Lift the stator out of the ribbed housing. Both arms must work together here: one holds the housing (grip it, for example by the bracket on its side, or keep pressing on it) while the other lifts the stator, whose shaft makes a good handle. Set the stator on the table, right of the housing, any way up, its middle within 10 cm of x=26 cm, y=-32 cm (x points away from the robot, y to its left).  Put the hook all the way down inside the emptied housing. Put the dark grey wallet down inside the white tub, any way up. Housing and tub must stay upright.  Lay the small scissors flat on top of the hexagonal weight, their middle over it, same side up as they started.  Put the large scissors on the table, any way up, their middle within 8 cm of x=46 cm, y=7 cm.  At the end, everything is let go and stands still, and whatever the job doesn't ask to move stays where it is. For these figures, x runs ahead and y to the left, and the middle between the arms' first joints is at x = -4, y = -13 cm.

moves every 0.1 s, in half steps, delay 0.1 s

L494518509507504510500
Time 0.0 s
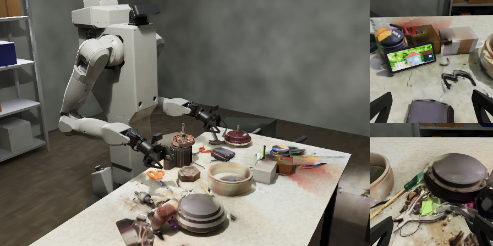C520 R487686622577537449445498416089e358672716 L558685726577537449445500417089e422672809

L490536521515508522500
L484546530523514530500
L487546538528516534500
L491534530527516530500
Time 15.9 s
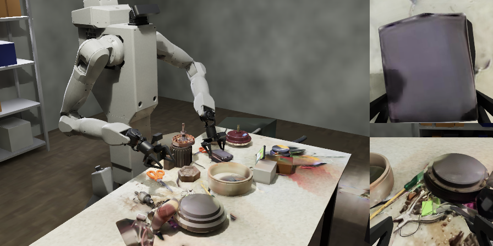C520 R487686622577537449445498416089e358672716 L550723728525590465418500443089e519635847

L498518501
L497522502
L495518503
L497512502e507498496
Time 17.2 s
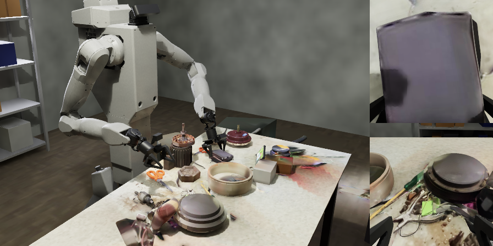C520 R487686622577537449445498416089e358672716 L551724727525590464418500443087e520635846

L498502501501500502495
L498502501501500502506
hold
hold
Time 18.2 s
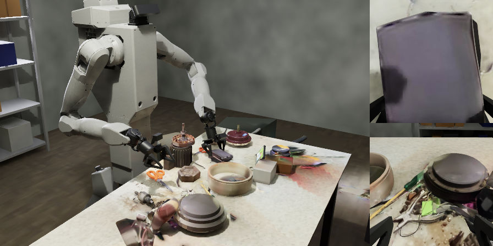C520 R487686622577537449445498416089e358672716 L549724727523591465418499443087e520634846

L508474497
L508484497
L506492498
L505492497
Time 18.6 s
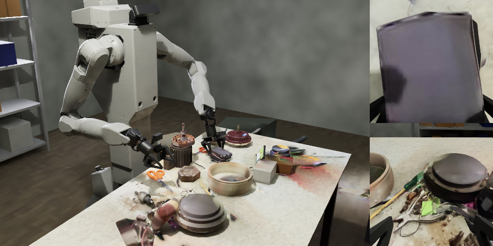C520 R487686622577537449445498416089e358672716 L549721728523591465418499443086e520633847

L505492497
L505492497
L503492498
L503494498
L504496499
hold
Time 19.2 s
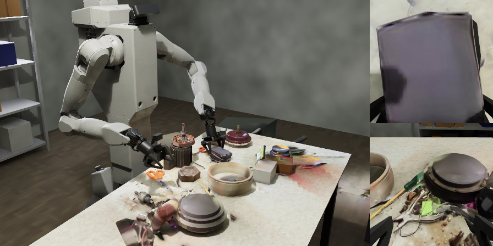C520 R487686622577537449445498416089e358672716 L549720727523591465418499443086e520632847

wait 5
L499476498499502498500
L499452498499504498500
L504440478493524497500
L509442460488542493500
L516452446486546490500
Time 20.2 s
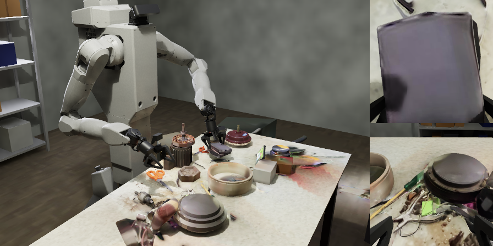C520 R487686622577537449445498416089e358672716 L549712724520589459411499454086e523629848

L513460441486546493500
L514468435485546496500
L519472432485544496500
L519472417483544497500
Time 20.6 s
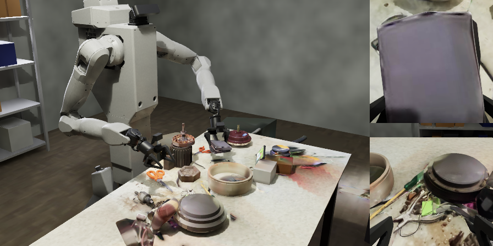C520 R487686622577537449445498416089e358672716 L550705714506584445401499488086e529626844

L518468406484546498500
L517468394490544500500
L520468387494540499500
L517470379502534496500
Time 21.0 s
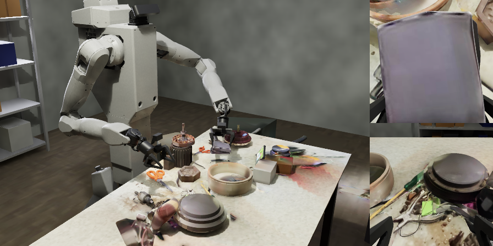C520 R487686622577537449445498416089e358672716 L553701698488580441402499519086e536628832

L515470376509528496500
L513474377517520493500
L512476378522516490500e545504353
L510480380525512488500e539496348
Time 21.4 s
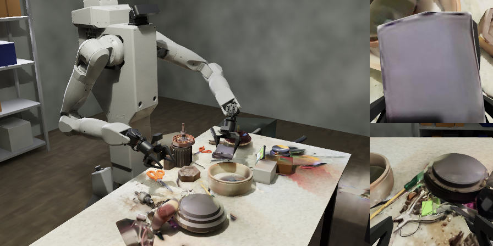C520 R487686622577537449445498416089e358672716 L556698679481586452407500536086e545631810

L508486383527508489500e535486346
L510492390525506488500e528480348
L509498392524504489500e518476352
L505502415516504492500e511480384
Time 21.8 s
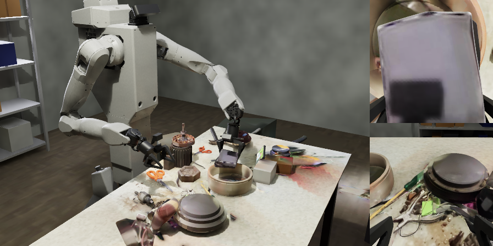C520 R487686622577537449445498416089e358672716 L559698662486594469408500540086e550629786

L502506436511504495500e502484414
L498504468
L500502490
L502506503
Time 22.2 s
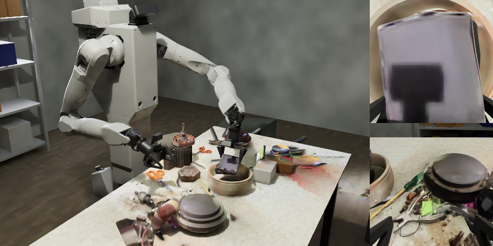C520 R487686622577537449445498416089e358672716 L559698651489596475409501543086e551626770

L502506503
L499504503
L499504503
L498504501
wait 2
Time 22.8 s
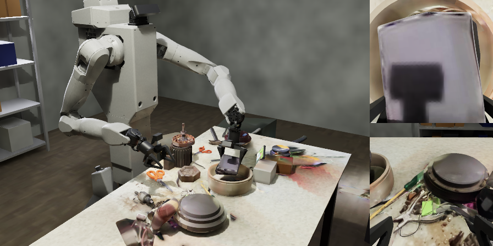C520 R487686622577537449445498416089e358672716 L559699651489596475409501542086e551626770

L498526501
L497552502
L496572501
L486582500
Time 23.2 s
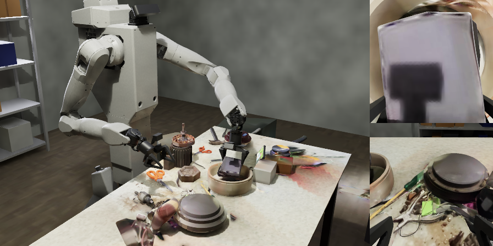C520 R487686622577537449445498416089e358672716 L562703652490596475409501541086e550628770

L482566495
L487548495499500503500
L493526493
L497514492
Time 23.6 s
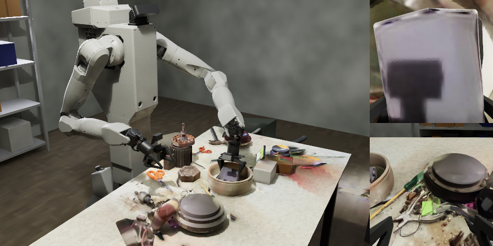C520 R487686622577537449445498416089e358672716 L559716653488597477409499541085e547633769

L496506493
L496502493
L497500495
L497500495
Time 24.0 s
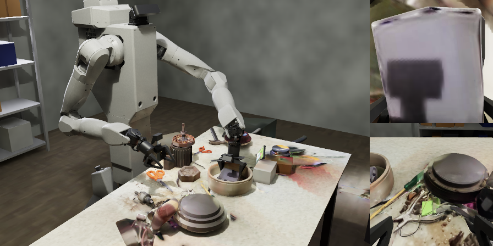C520 R487686622577537449445498416089e358672716 L560717653489596476409499541084e546634768

L497500495
L497500495
L496500498
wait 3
L500500500500500500514
L500500500500500500506
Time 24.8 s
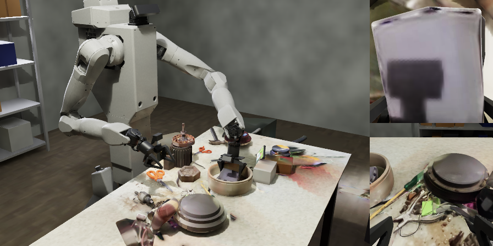C520 R487686622577537449445498416089e358672716 L559717652489596476409499541085e546634768

hold
hold
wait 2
R498506508502490503500 L500474500
R498512516504478507500 L500448500
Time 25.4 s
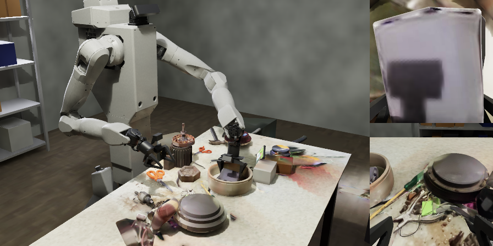C520 R487687623578537450446499416089e357672715 L559717652489596476409500541089e547634768

R493518522506466513500 L499420498
R488520518504458517500 L512404499
R487518516501456516500 L510416518491498501500
R490516517501456516500 L498436536486496505500
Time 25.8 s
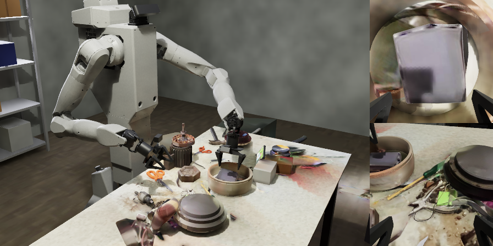C520 R487690628585545472468500405089e350670703 L557702651488596474409500542089e550630771

R490518517501456519500 L484464562486496507500
R491516516500456517500 L478486578487498509500
R493512514498454518494 L470490583483498511496
R492514517498454518494 L467484580479496512500
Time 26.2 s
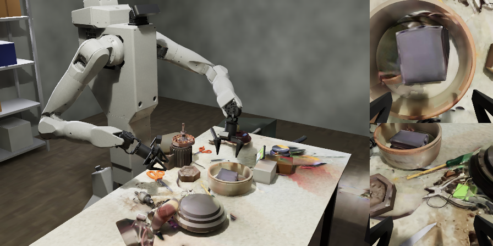C520 R485693632584555497497499400087e342666682 L554692660484591462409500541089e550629787

R492514517496452519495e490462371 L467480583475496512493e479498626
R491514516493450519500e499458370 L462486591475498512495e473490632
R492512513491448518500e508454369 L460484597473498514493
R492512510489446519500e518450367 L458484601471496515495
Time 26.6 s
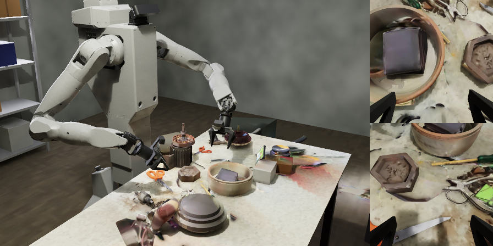C520 R484696638574564522528501404081e341660660 L546686673477580445408501540080e546629810

R492512510486444519494e528448367 L453488605471496515493
R495510506485444517494e538448375 L448490608471496515495e446470631
R495508503484444516495e546454389 L444490606473496514492e444460625
R500502493487466509500e532472433 L460494576482496510495e461468585
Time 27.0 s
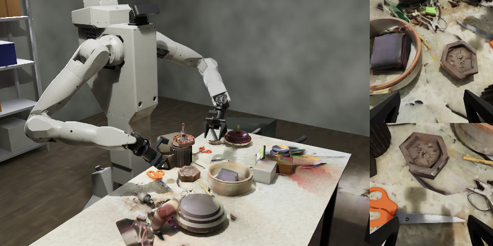C520 R482699643557572540557501418075e345653641 L539682687472566431408501538071e538626830

R501500494487468506500e532478444 L454494582482496510500e461456585
R495508506487458509500 L445490590480496509495
R495512513486452512500 L431486602478498510495
R502504503481452508495 L423496610482498510500
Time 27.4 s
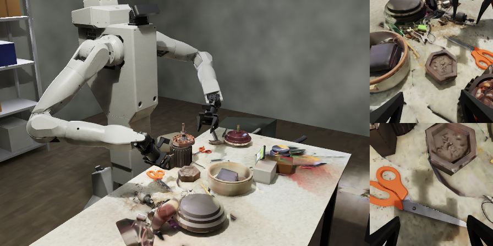C520 R480702647535580549581501441073e353648628 L528678703470548418407502535062e530617849

R504502499479450505495 L415496606484496508500
R503506505479444505494 L413500578488498508500
R501510509479442505500 L421506554492500506500
R504512509477440501500 L444506521495500503500
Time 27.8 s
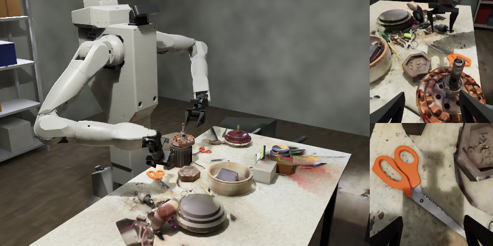C520 R478704649515587547595500469067e362646621 L513676719469537412406500533060e523603862

R508512512477440499500 L461504503
R508516519478440496500 L482502498
R506520520478438493500 L493500500
R504524517480440492500e539496483
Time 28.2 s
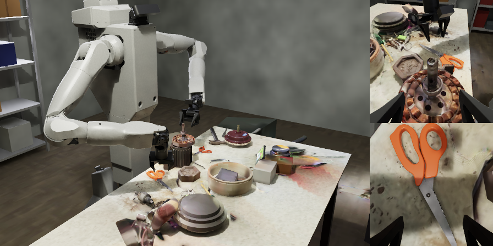C520 R476709651494595531598500519065e373647617 L505677721469535411406500533060e521603863

R501528516480442492500e535492484
R506526505484454491500
R514522495488466489500
R507526500494482495500
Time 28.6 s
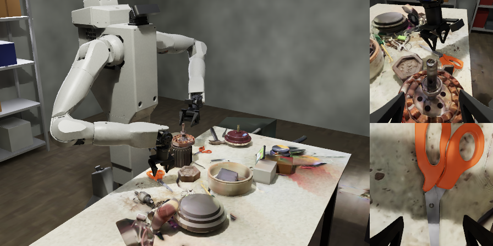C520 R475716654489598515584501554065e378647616 L505677721469534411406500533060e521603863

R501530504
R501520504e507498496
R499508503e505494494
hold
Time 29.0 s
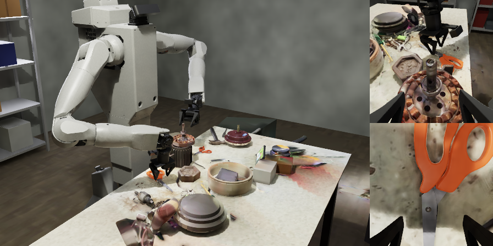C520 R475721655489598514581501559065e379648616 L505677721469535412406500533060e521603863

R508494494
R506496498
hold
hold
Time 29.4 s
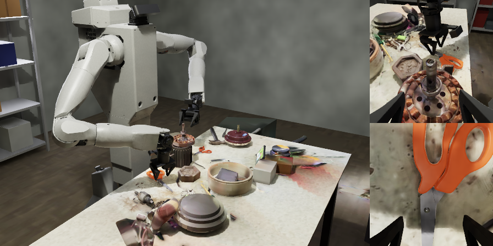C520 R476720655489599513581501559065e380648616 L505677721469535412406500533060e521603863

hold
R502506499
R502512499
R503514501
R500518500
R501518502
R501512504
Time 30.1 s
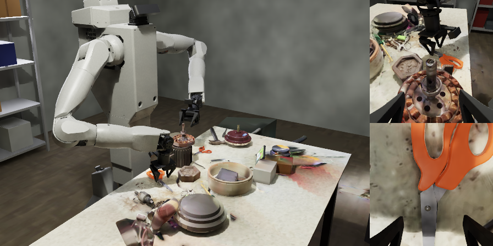C520 R477722653490599513582501558065e380648616 L505677721469535412406500533060e521603863

R499512506e504496495
R499514503e504496495
R499514498
R502510496
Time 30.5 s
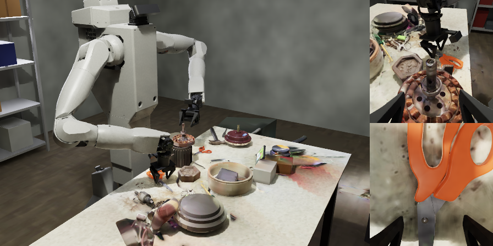C520 R476725655489598514581501559065e381648616 L505677721469535412406500533060e521603863

R501512497
R500512500
R500512500
R501512502
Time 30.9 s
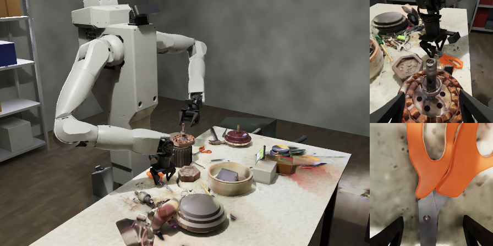C520 R476726653490599513582501558065e381648616 L505677721469535412406500533060e521603863

R501514502
R500500500
hold
hold
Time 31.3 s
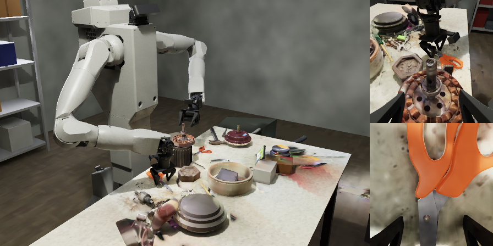C520 R477726653489599513581501558065e381648616 L505677721469535412406500533060e521603863

hold
R499502503500500500460
R501502502500500500460
R500502500500500500460
R497502499500500500471
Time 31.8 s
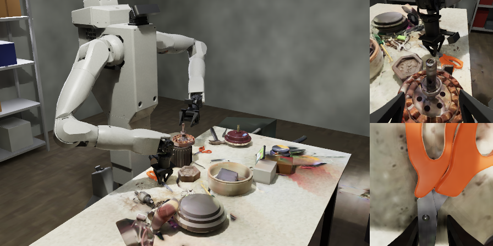C520 R477726653490599513581501558030e381648616 L505677721469535412406500533060e521603863

R497502499500500500474
R498502501500500500474
R501502502500500500474
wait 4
R500482500
R503460498
R534442489
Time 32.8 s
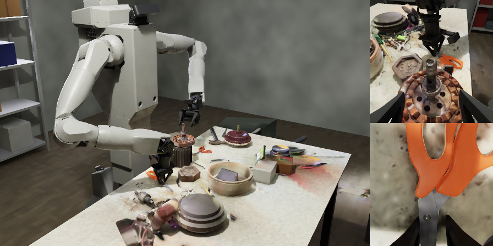C520 R477726654489599513581501558027e382648616 L505677721469535412406500533060e521603863

R568430483
R609424472
R632424481
R638428503e629492490
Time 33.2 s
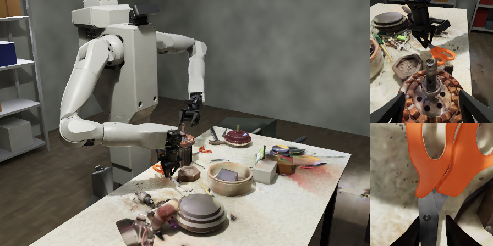C520 R488714649488599512582503557027e391647614 L505677721469535412406500533060e521603863

R636430512e633480490
R640428518e645474496
R654426521e657472507
R662424540e662468518
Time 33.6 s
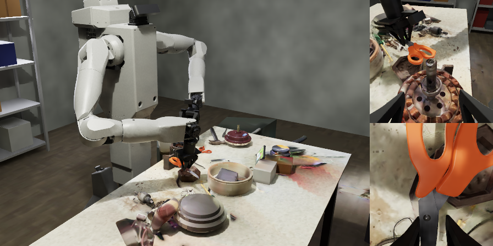C520 R509706650488598513582502558027e412646614 L505677721469535412406500533060e521603863

R659426564e663466527
R643438587e654466538
R627452595e642468549
R610470605e626474557
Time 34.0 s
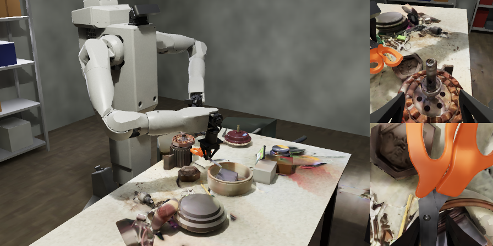C520 R532697658490599513582501557027e435642617 L505677721469535412406500533060e521603863

R599482614e617476566
R581504626
R570516631
R553544628e574502585
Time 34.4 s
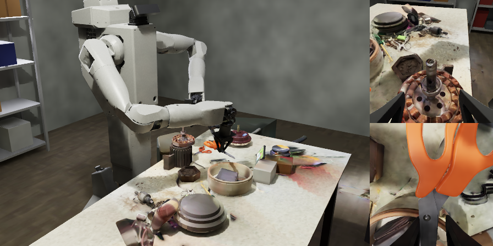C520 R552695680490599513582501557027e458638631 L505677721469535412406500533060e521603863

R538570627e563506585
R520588593
R512594564
R505588535
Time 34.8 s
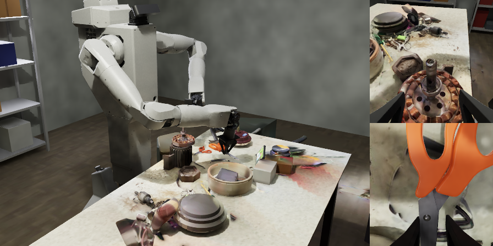C520 R559711703491599514581500558027e468641646 L505677721469535412406500533060e521603863

R497582509
R496554501
R498532501
R502510499
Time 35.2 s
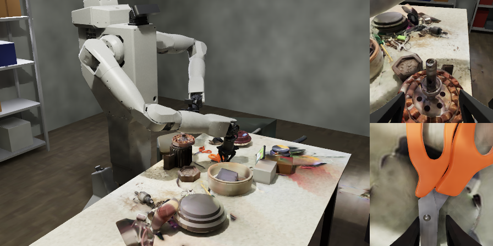C520 R558726705490599514582501558028e468646654 L505677721469535412406500533060e521603863

R502504499
hold
R499504498
R501504497
R498504497
R498502497
R499502498
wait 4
R497482499500506500490
R496462501500512500490
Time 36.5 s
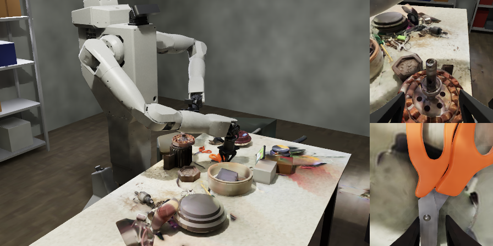C520 R560725705490599513582500557027e469645654 L505677721469535412406500533060e521603863

R490466507501532502490
R488478503503550501490
R484490501503556501490
R478496503503554501490
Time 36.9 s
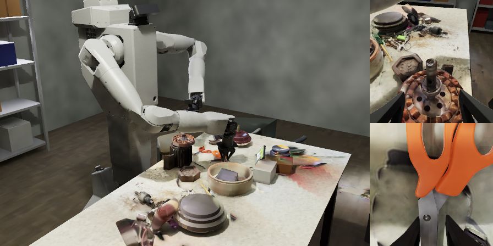C520 R559721706494599514592501539027e466647652 L505677721469535412406500533060e521603863

R481502508503546501490
R488504511504538499490
R495514506504526499490
R501518504502518499490
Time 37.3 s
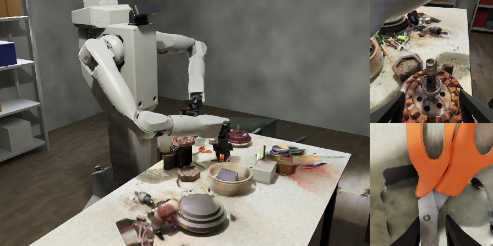C520 R554725706499599516600501503027e458653651 L505677721469535412406500533060e521603863

R503508505502510499490
R504500502
R503496498
R504496499
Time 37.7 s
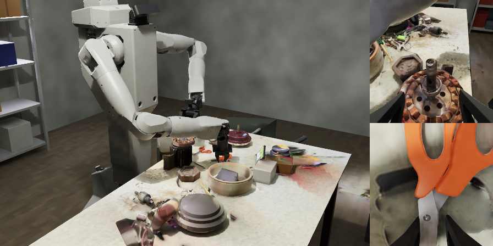C520 R554727706500599517600500497027e457654652 L505677721469535412406500533060e521603863

R504496502
R503496501
R504496499
R503496501
R503496501
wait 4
R498500501501498502529
R498500501501498502529
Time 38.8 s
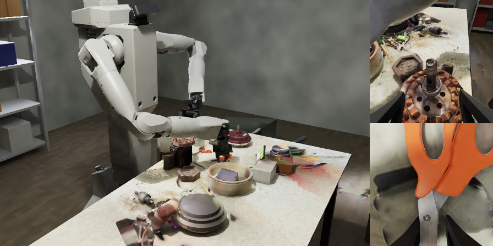C520 R555726706501599517600499497029e457654652 L505677721469535412406500533060e521603863

R500500500500500500525
R497502499498500501506
hold
hold
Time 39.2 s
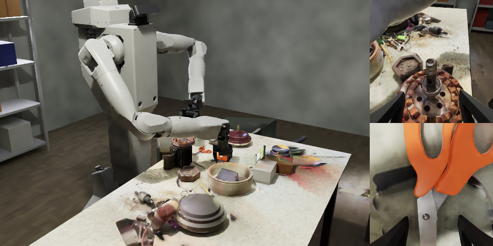C520 R555726706501599517600499497054e457654652 L505677721469535412406500533060e521603863

hold
R499478498
R499454498501500502500
R487444485509502499500
R472444466514504495500
R446464435518510498500
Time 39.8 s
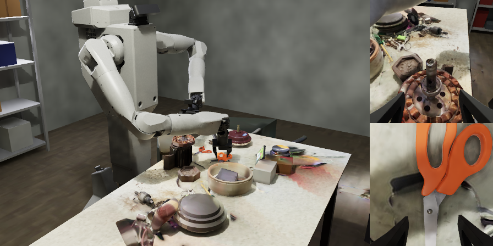C520 R554716708502598521600499498054e455654648 L505677721469535412406500533060e521603863

R426484422521512503500
R410494428526512502506
R406494436529510500506
R404492447532510498506
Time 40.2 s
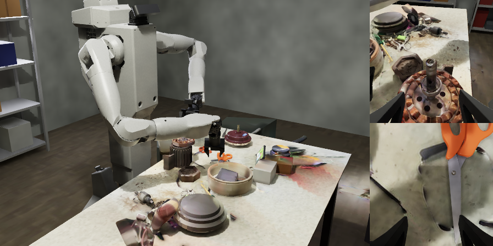C520 R541710694504593537599500489057e438656635 L505677721469535412406500533060e521603863

R434498463521508498500
R430502461521510498500
R417496462528512495505
R403486464534512494505
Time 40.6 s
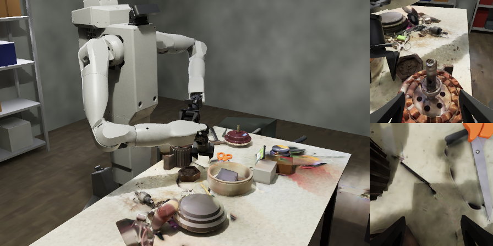C520 R528708686510584553598499482062e418658628 L505677721469535412406500533060e521603863

R422510466519508499500
R423518468519508499500e407502498
R424498477525508495500e397500502
R441488492523508494500
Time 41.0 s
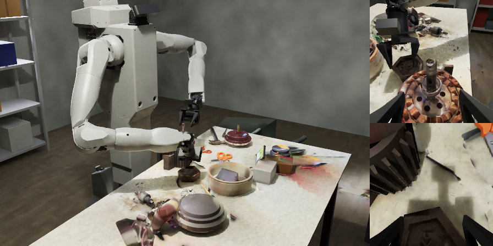C520 R514707679517573566597500476065e397658625 L505677721469535412406500533060e521603863

R419506487522508497506e408490497
R413510482523510494506
R431506484515506497500
R427510492514504500500
